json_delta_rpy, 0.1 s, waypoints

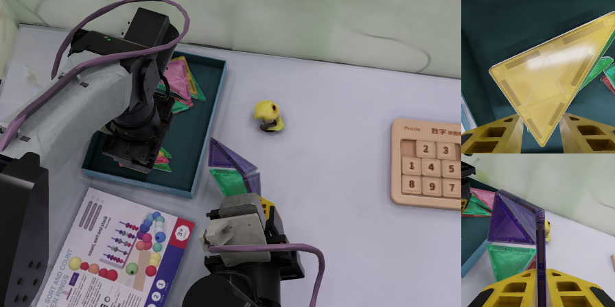R 249 -10 129, 95 8 -30, 18 -93 31, 5. L 344 151 39, 0 -1 -100, 98 -21 0, 27. Camera 56 -2 817, 35 4 -94, 11 -99 0

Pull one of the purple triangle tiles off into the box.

{"right": {"position": {"x": 0.1, "y": -0.3, "z": -0.2}, "rotation": {"roll": 0.1, "pitch": -0.1, "yaw": 0.0}, "grip": 0.00}, "left": {"position": {"x": -0.9, "y": 0.5, "z": -0.7}, "rotation": {"roll": 0.2, "pitch": 0.3, "yaw": 0.3}, "grip": 0.41}}
